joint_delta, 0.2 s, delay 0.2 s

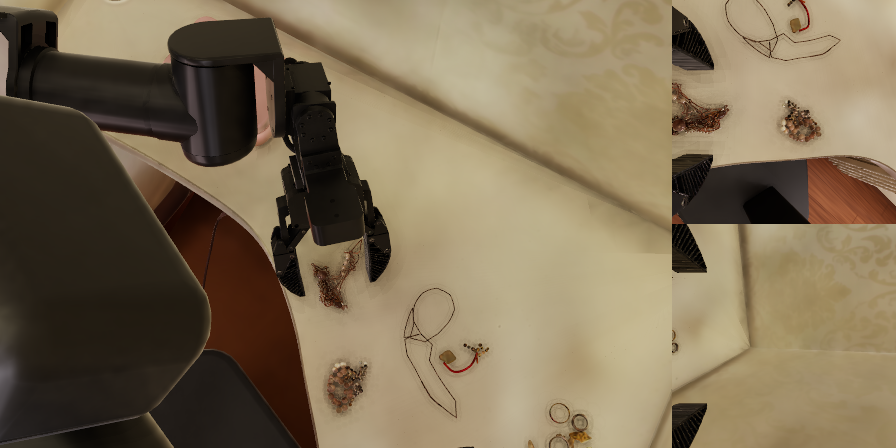R joints 72 -7 -8 -148 -8 -3 6, 267 -235 195, 95 13 -28, 14 -99 2, 105. L joints -17 38 -44 -115 -26 22 -83, 290 59 30, -21 -43 -88, -89 45 0, 76. Camera 102 -175 954, 23 29 -93, 78 -63 0

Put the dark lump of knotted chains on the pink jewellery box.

L498491490526496482512499
